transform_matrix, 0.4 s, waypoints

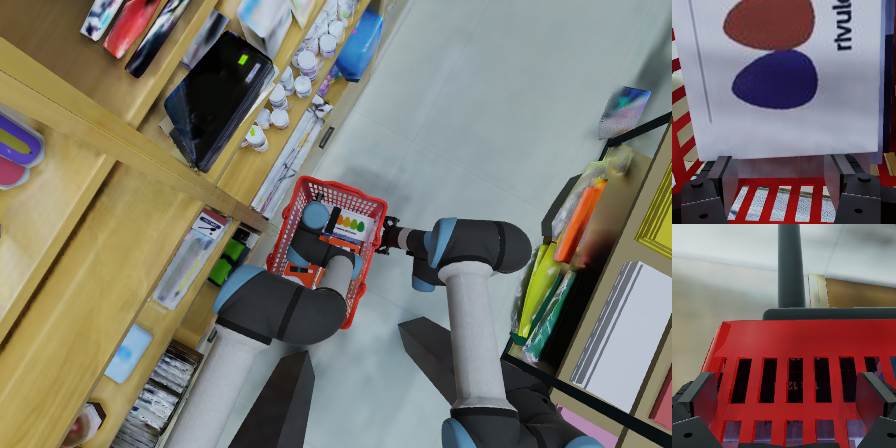R 513 -182 -571, 35 53 -77, -83 55 1, 73. L 646 13 -508, 20 2 -98, -78 60 -15, 46. Camera 431 -7 889, 10 -3 -99, -27 -96 0
right matrix: -0.434 -0.832 0.346 0.513 -0.640 0.555 0.532 -0.182 -0.635 0.010 -0.773 -0.571; gripper: 0.073
left matrix: -0.586 -0.785 0.203 0.646 -0.798 0.602 0.024 0.013 -0.141 -0.148 -0.979 -0.508; gripper: 0.046

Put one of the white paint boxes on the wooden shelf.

right matrix: -0.430 -0.833 0.349 0.515 -0.640 0.554 0.533 -0.181 -0.637 0.006 -0.771 -0.569
left matrix: -0.595 -0.710 0.377 0.641 -0.801 0.565 -0.199 0.011 -0.072 -0.421 -0.904 -0.488; gripper: 0.052
